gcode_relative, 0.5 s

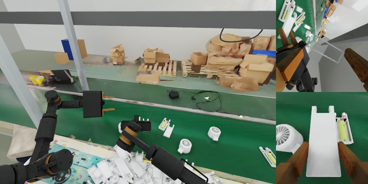R 591 19 80, 69 -1 -73, -2 -100 -1, 36. L 628 153 214, 18 -98 -10, 50 0 87, 56. Base. Camera 54 1 654, 84 1 -54, 1 -100 -1

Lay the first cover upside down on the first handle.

T1 G91 G1 X34.0 Y-36.2 Z-12.1 A0.1 B0.0 C0.6 S26.3
T2 G91 G1 X0.0 Y0.0 Z0.0 A0.0 B0.0 C0.0 S55.6
